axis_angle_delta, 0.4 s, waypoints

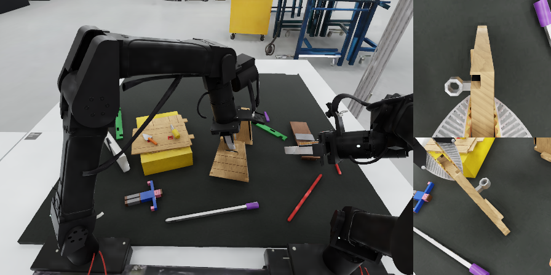R 191 -208 197, 43 75 -50, 64 -65 -42, 89. L 248 -58 153, -5 -25 -97, -98 18 0, 12. Camera -208 -4 563, 76 3 -65, 4 -100 0

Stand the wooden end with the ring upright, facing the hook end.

right position: 0.0 0.0 0.0; rotation: 0.14 0.97 -0.21 0.8; gripper: 9.0
left position: 0.0 0.0 -0.6; rotation: -0.65 -0.73 -0.21 0.7; gripper: 0.0
